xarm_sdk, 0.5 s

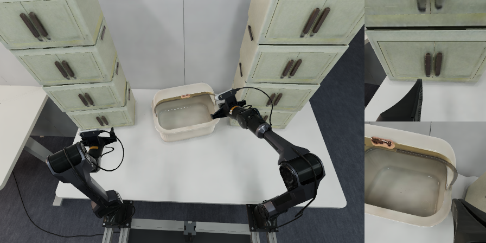R 432 -144 255, 72 30 -63, 44 -89 8, 0. L 344 433 158, 92 16 -36, 18 -98 0, 99. Camera -149 7 1024, 54 3 -84, 2 -100 -2
right.set_servo_cartesian([432.0, -144.2, 254.9, 172.9, -50.7, 32.0])
right.set_gripper_position(0)
left.set_servo_cartesian([343.5, 433.2, 158.0, -179.5, -68.8, 9.6])
left.set_gripper_position(843)

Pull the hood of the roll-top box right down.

right.set_servo_cartesian([434.4, -73.8, 281.6, 176.2, -49.8, 36.1])
left.set_servo_cartesian([343.6, 433.4, 158.0, -179.5, -68.8, 9.6])
left.set_gripper_position(850)
